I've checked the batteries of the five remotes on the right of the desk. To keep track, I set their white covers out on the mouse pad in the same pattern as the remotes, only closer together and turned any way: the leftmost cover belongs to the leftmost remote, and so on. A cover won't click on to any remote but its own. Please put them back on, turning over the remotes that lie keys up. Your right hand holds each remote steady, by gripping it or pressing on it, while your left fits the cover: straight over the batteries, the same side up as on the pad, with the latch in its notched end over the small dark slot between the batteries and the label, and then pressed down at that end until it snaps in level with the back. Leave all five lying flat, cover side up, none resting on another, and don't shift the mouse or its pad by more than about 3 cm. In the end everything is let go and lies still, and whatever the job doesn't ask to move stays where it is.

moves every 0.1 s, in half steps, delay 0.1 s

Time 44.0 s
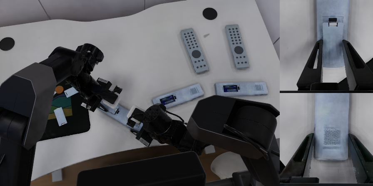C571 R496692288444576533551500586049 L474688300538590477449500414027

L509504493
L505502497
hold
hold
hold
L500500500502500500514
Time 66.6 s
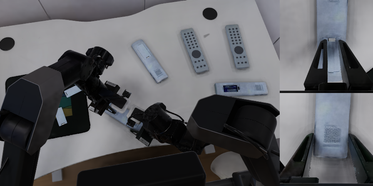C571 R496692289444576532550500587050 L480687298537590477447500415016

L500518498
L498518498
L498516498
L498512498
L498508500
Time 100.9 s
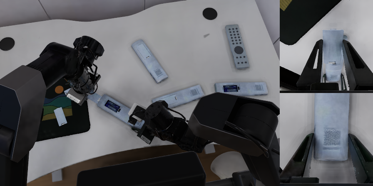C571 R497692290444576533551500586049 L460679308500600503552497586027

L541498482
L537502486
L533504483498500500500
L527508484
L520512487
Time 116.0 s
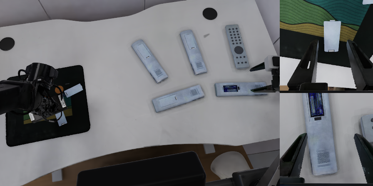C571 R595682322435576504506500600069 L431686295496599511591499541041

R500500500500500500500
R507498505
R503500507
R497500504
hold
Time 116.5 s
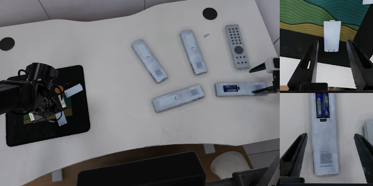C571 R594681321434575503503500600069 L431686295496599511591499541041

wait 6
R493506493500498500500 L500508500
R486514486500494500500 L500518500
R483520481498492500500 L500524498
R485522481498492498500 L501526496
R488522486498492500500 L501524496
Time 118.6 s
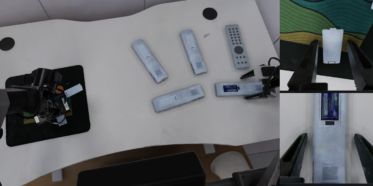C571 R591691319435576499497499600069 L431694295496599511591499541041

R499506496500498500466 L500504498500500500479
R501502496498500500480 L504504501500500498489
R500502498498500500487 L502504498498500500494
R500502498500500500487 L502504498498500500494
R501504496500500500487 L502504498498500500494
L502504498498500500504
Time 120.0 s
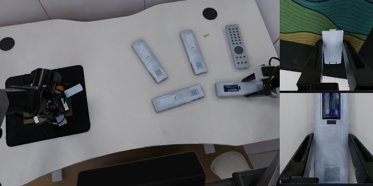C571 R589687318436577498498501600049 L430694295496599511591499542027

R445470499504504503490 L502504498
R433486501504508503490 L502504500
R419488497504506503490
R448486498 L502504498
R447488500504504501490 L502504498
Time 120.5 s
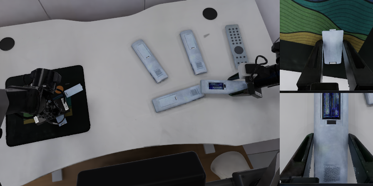C571 R574683317436577501503501600049 L430694295496599511591499542027

R437492504502510500490 L502504500
R423490502504504503490 L502504498
R423490502504504503490 L502504498
R423490502504506501490
R429490503504504501490 L502504498
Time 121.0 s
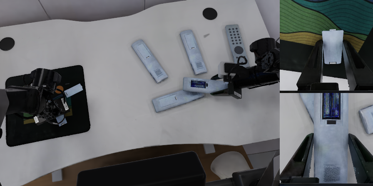C571 R559683318436577507513501599049 L430694295496599511591499542027

R429490501504504503490 L502504500
R425492500504508503490 L502504500
R434490497504504503490 L502504498
R432488495504504503490 L502504498
R428490494504508503490
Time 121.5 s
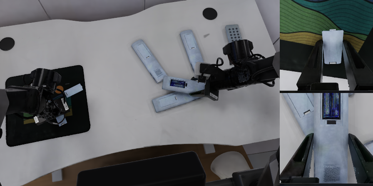C571 R542683318437577512520501598049 L430694295496599511591499542027

R436488492506502503490 L502504498
R437490486504504503490 L502504498
R432490485502508502490 L502504498
R444488485 L502504500
R444488481504502503490
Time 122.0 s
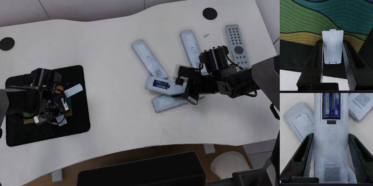C571 R527683315438577517527501596049 L430694295496599511591499542027

R438492480504512501490 L502504498
R449490480 L502504498
R450488474501500504490 L502504500
R445490475502508502490 L502504498
R433490465501506504490 L502504498
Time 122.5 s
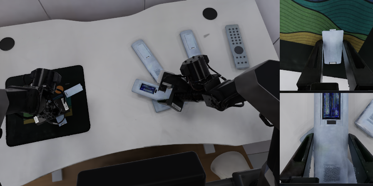C571 R516683310441577523536500593049 L430694295496599511591499542027

R435492461501506504490 L502504498
R441492466502506502490
R441492466502506502490 L502504498
R442492470502506502490
R442490472501504504490 L502504498
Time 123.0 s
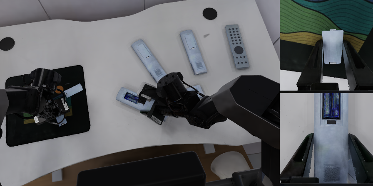C571 R503684301444578527544500590049 L430694295496599511591499542027

R444488481501504504490
R446490483501504504490 L502504498
R450494486501504504490 L502504500
R452498486502502502490 L502504498
R459504489 L502504498
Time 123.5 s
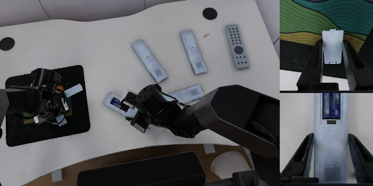C571 R492684297445577531549500587049 L430694295496599511591499542027

R463508492501500504490 L502504500
R474512496
R480516499 L502504498
R488516500 L502504498
R492514501
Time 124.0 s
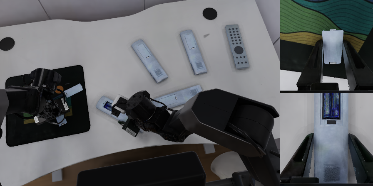C571 R486689295445577531549500587049 L430694295496599511591499542027

R494510501 L502504498
R493508503 L502504498
R495508503 L502488498
R496508501 L502474498
R496504499 L504450499498494500500
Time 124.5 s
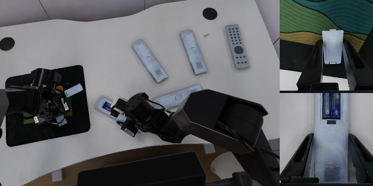C571 R485692295443576532549500587049 L430693294496599510591499542027

L507432507500488498500
R500500498498500500514 L526434514503482496500
R500500498498500500514 L542444517501478496500
R500500500500500500510 L554464517499482496500
R498496502 L558478515498484498500
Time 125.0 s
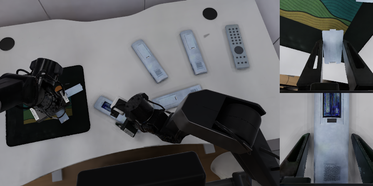C571 R485693295443576533549500587061 L436681296497600507583498556027

R509496493 L559492512496484497500
R520494487 L559496512496484497500
R529496484 L555498513496484497500
R529494484 L553498511496486497500
R527496486 L549498510496486497500
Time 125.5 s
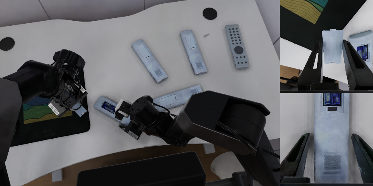C571 R489693293443576532549500587061 L449679299500600505572497569027

R524496488 L549498510496488497500
R520496489 L545500509498488500500
R518498489 L543500507498488500500
R515498492 L541502507496488499500
R515498492 L539502506496488497500
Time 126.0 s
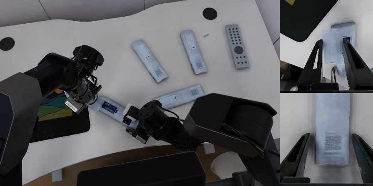C571 R494693290443576532549500587061 L460679302501600503562497579027

R513498494 L536506504498492498500
R513500494 L532508501498492500500
R509500495 L528510501498494500500
R504498499 L526512500
R500498500500500500474 L519516495
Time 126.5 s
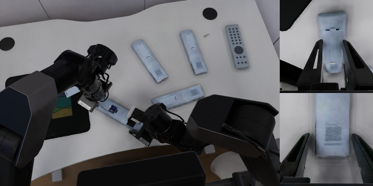C571 R496693289443575533549500587061 L468681303503600502555497583027

R500498500500500500474 L515516494
R500498502500500500486 L509508497
R500498502500500500487 L507508497
R502498500500500500487 L507508497
R502500500500500500487 L505506497
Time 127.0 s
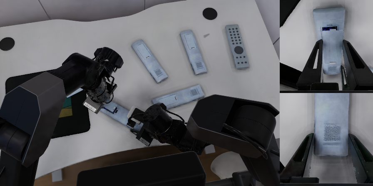C571 R496693289443576533549500587049 L471684302503600501555497583027

L503506496
L505508497
L505510497
L505510497
L502504498
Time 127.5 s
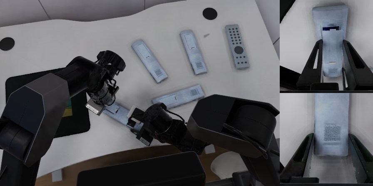C571 R496693289443576533550500587049 L472687302503600501555497583027

hold
hold
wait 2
L500504502500496500500
L498510502
L498514502500494500500
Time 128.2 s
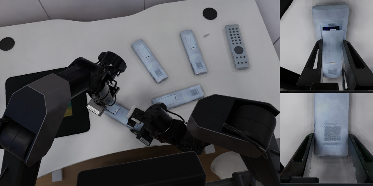C571 R496693289443576533550500587049 L473687302504600501554497584027

L496516501500494502500
L496510501
L496506501
L496502501
hold
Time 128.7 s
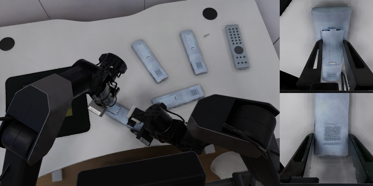C571 R496693289443576533550500587049 L473690302503600501552497585027

hold
hold
L494502501
L491502503
L491502503
L496500501
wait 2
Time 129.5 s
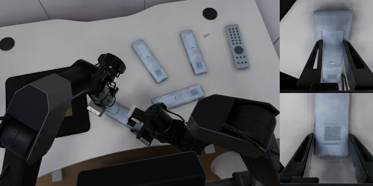C571 R496693289443576533550500587049 L472690302503600501552497585027

hold
L498500502500500500514
L498500502500500500512
L498500500500500500507
hold
hold
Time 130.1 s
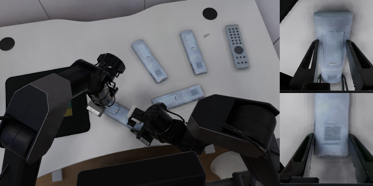C571 R496693289443576533550500587049 L472690302503600501552498586038

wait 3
L500488500
L500478500
L507474495
L515476492
L525484486500500498495
L529492480500502500495
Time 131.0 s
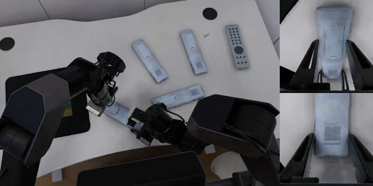C571 R496693289443576533550500587049 L472687301503600501551498586037

L523496483
L516500486500502500482
L512504488498500500482
L509510491500500500490
L507516495
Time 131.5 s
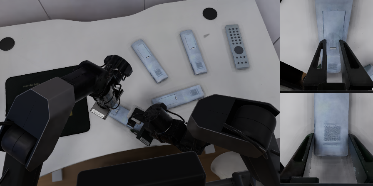C571 R496693289443576533550500587049 L476686299503600502551497586017

L505518495
L503516496
L503518496
L503518496
L503516496
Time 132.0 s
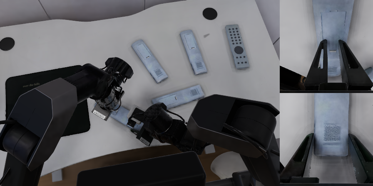C571 R496693289443576533550500587049 L477689299504600502551496586016

L503514496
L501510494
L501510494
L501510494
L501510494
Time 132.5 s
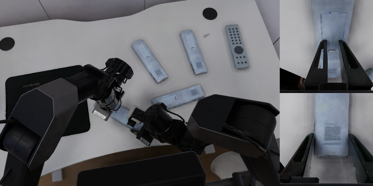C571 R496693289443576533550500587049 L477690299504600503551496586016

L501508494
L501508494
L501508494
L501492494
L501474494
L503456496500500498500
L506442503505500493500
R500482500 L505444507513498480540
R500464500 L505454509519498471540
R519448507 L497460508519496471540
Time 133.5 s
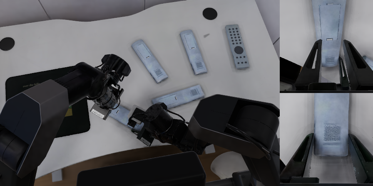C571 R498692288445577532549500587049 L478682299511599507551489585039

R536440516502504502490 L494462511519496473527
R534452518 L494468509515496480514
R545476521 L494472509513496482500
R559492526502502500490 L498474510514498478500
R572498532502508500490 L496474510516496478500
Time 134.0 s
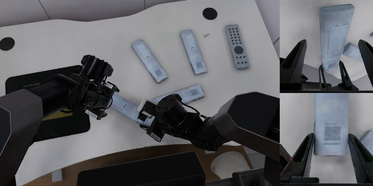C571 R506682291444577532550500587049 L478676301530593520545468584075

R567494535502508502490 L496474510516496478500
R567494539502506502490 L496474510516496476500
R563496538502506500490 L494476511516496478500
R563496538502508500490 L494476511516496478500
R565496537500506500490 L496474514516496476500
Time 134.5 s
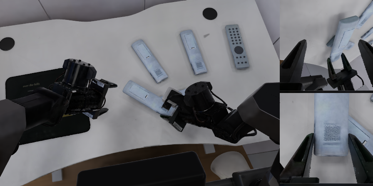C571 R522682299445576534553500585049 L478671304546583532535449579075

R561498534500506500490 L494478511513496480500
R564496531502508500490 L494478511514496478500
R569498527502506500490 L496476514516498474500
R559498524502506500490 L494482511513498480500
R560498520500508500490 L494482513513496480500
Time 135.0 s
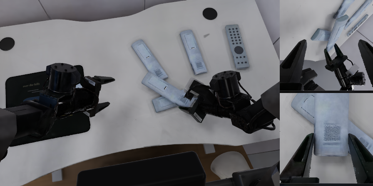C571 R538682306446576536556500583049 L478666307561567543522434571075

R568496515 L496478514516496474500
R559498514502506500490 L494484509513496482500
R559498512502508500490 L492486511511496482500
R566498507 L498482514516498474500
R554498507500506500490 L494490511511498482500
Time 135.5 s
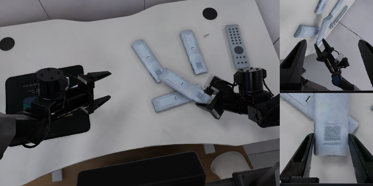C571 R552682308447576537557500582049 L478660311571547553506421562075

R554498505500508500490 L494496509509498481500
R563496500 L496486514514496474500
R548498502 L495496507510498485500
R548496506502506500490 L495504505506500489500
R557496501 L498490510509498481500
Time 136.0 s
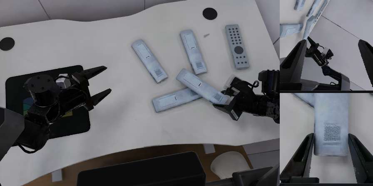C571 R565683307448577538559501580049 L477657314576528559491415552075

R571498501500508500490 L496490512511498484500
R569498501500508500490 L497498508506500487500
R566498503500506500490 L496498510503500492500
R564500502500506500490 L496496510503500496500
R560500504500506500490 L499494506
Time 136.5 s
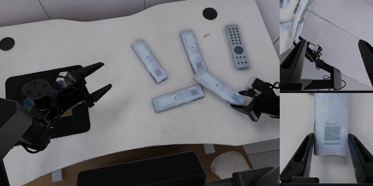C571 R580682306449576539561500579049 L476654316578515561481413546075

R556500503 L500496502
R552500504
R550500506502506500490
R546504505
R544506505 L500496500
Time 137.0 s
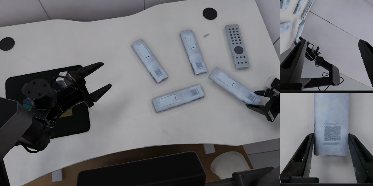C571 R593682306450576541563500578049 L476654316578515561480414546075

R538512506
R533518507
R521522505
R514524504
R506516503
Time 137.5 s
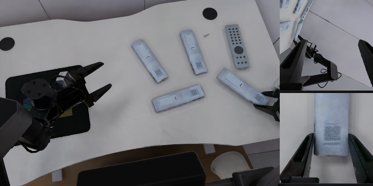C571 R600686307450576541564500577049 L476654316578515561480414546075

R504514503
R502514500
R500512500
R500514500
R500514500
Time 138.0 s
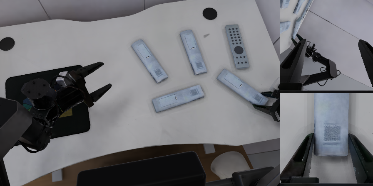C571 R601690308451576542564499577049 L476654316578515561480414546075

R498510500
R498510500
R498512500
R500510500500500500518
R498506500498502502518
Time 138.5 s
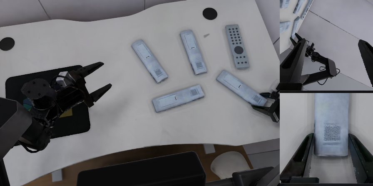C571 R601692308451576542564498577051 L476654316578515561480414546075

R500502500498502500513
hold
hold
hold
R500484500
R500464500
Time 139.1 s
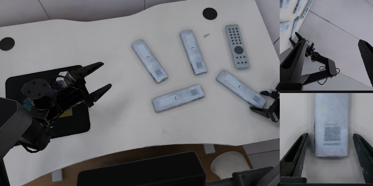C571 R601692308451576542564500576066 L476654316578515561480414546075

R500450512502506500500
R500444524502514498500
R493460541502524498500
R487478557503530496500
R485492558503530496500
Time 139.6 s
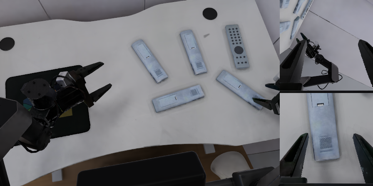C571 R600682314457576549576501566066 L476654316578515561480414546075

R479498553502528498500
R484500552502526498500
R482498550502524498500
R484500546502524498500
R485500544500524498500
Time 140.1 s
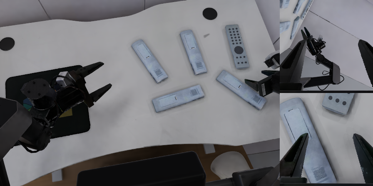C571 R597681328472576559591500542066 L476654316578515561480414546075

R485502540500522500500
R485500540500520500500
R489500541500518498500
R490498539502516498500
R491498533502516498500
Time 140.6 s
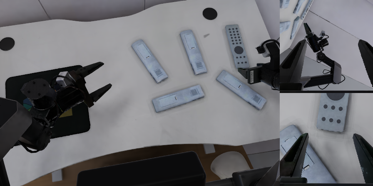C571 R594682336485577562597501522066 L476654316578515561480414546075

R491500531500514498500
R493500519500506500500
R495498517502504500500
R497500516500506500500
R497500516
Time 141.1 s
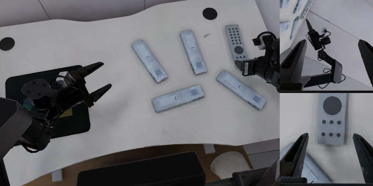C571 R593682342491576564599500513066 L476654316578515561480414546075

R498500514500504500500
R498500514
R498500510
R498500512
R498502514
